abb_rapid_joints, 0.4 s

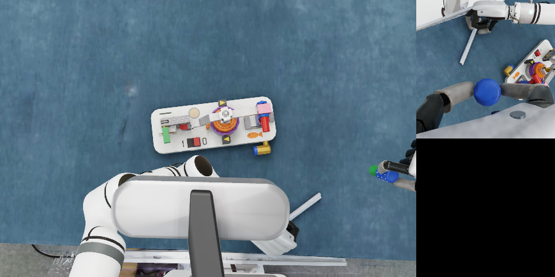R joints 2 -89 117 -55 135 105 91, 258 -306 288, -19 56 -81, 49 77 42, 28, tips -1 94 124, -16 119 151, -14 79 81, -30 80 71, -46 83 61. L joints -78 -123 -14 -45 -5 -52 -176, 147 -132 7, 16 -21 -97, -80 -60 0, 21, tips -1 92 122, 21 113 145, 18 80 82, 34 81 71, 54 79 71. Camera 199 41 1120, 15 0 -99, 1 -100 0
T_ROB_R: MoveAbsJ [1.6,-89.5,117.0,-55.0,134.7,105.1,91.2], vmax, fine, tool0;
T_ROB_R: g_MoveTo 27.7;
T_ROB_R: Set_thumb [-1.3,94.1,124.3];
T_ROB_R: Set_index [-16.1,119.0,151.2];
T_ROB_R: Set_middle [-13.9,79.2,80.8];
T_ROB_R: Set_ring [-30.3,79.7,70.6];
T_ROB_R: Set_little [-45.9,83.1,61.0];
T_ROB_L: MoveAbsJ [-78.2,-123.0,-13.7,-45.0,-4.6,-52.1,-175.6], vmax, fine, tool0;
T_ROB_L: g_MoveTo 20.8;
T_ROB_L: Set_thumb [-0.7,91.8,121.9];
T_ROB_L: Set_index [20.5,113.0,145.4];
T_ROB_L: Set_middle [18.0,79.6,81.5];
T_ROB_L: Set_ring [33.5,80.8,70.6];
T_ROB_L: Set_little [54.3,79.0,70.8];

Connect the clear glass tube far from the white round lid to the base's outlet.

T_ROB_R: g_MoveTo 0.0;
T_ROB_R: Set_thumb [-1.3,93.9,124.7];
T_ROB_R: Set_index [-16.1,118.6,151.1];
T_ROB_R: Set_little [-45.9,83.1,61.1];
T_ROB_L: MoveAbsJ [-78.6,-119.4,-14.0,-51.3,-4.8,-49.1,-176.5], vmax, fine, tool0;
T_ROB_L: g_MoveTo 0.0;
T_ROB_L: Set_thumb [-1.6,93.8,118.1];
T_ROB_L: Set_index [20.5,108.5,143.5];
